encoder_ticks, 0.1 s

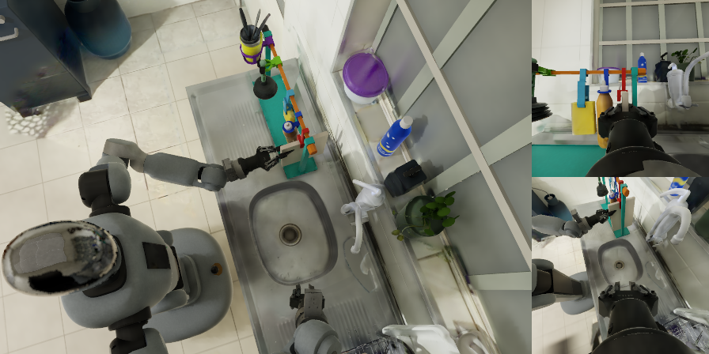R joints -92 -51 50 103 86 -26 -48, 454 -190 305, 14 40 -91, 94 -34 0, 27. L joints 79 -53 -12 -109 -26 -13 -30, 569 267 201, 98 3 18, 3 -100 0, 17. Camera 347 -166 1444, 8 28 -96, 96 -29 0
1002,1467,2616,3223,3021,1758,1497,27,2945,1449,1908,810,1757,1896,1706,17

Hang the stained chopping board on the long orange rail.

1002,1467,2616,3223,3021,1758,1497,28,2946,1447,1911,814,1757,1894,1707,0
